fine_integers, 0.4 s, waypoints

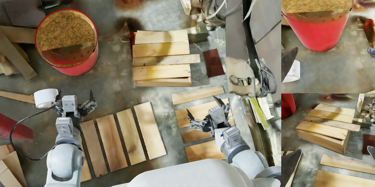R 293 -199 229, 80 20 -57, 25 -97 1, 99. L 418 205 233, 81 -13 -57, -15 -99 2, 100. Camera 111 43 1440, 20 -4 -98, -20 -98 0
29264,-19909,22894,-26758,-3477,-13972,9948,41793,20475,23290,27058,-1910,14076,10021

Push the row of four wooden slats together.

24943,-21063,18894,-26092,-7400,-12404,7287,38076,22259,20290,27654,-2115,13070,7532
